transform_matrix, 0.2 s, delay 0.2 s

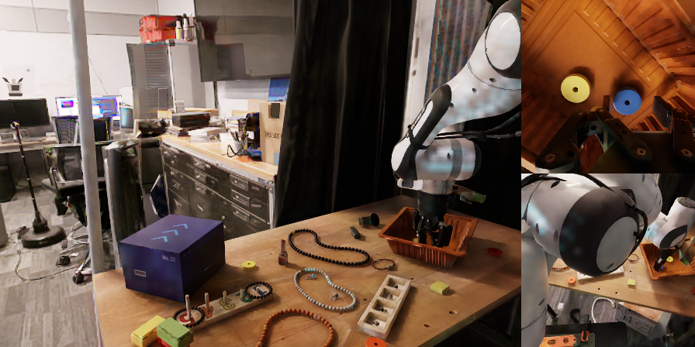R 437 -433 21, -1 0 -100, -80 60 1, 54. Camera 128 478 466, 70 -67 -25, -69 -72 -3
matrix: -0.605 -0.796 -0.011 0.437 -0.796 0.605 -0.005 -0.433 0.010 0.006 -1.000 0.021; gripper: 0.054

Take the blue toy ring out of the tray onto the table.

matrix: -0.599 -0.801 -0.006 0.441 -0.801 0.599 -0.003 -0.436 0.006 0.003 -1.000 0.017; gripper: 0.001
